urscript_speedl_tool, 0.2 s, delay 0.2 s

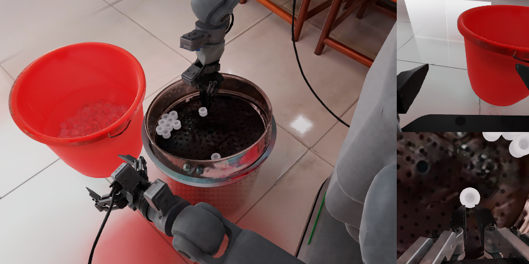R 19 771 624, -3 96 -29, -76 16 63, 12. L -224 715 390, -76 29 58, 60 -4 80, 101. Camera 1078, 0 82 57, 100 0 0

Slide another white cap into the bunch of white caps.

speedl(in_tool([0.045, 0.006, 0.014, -0.14, 0.14, 0.52]), a=5) # right
rq_move(224) # right
speedl(in_tool([0.000, 0.000, 0.000, 0.00, 0.00, 0.00]), a=5) # left
rq_move(0) # left
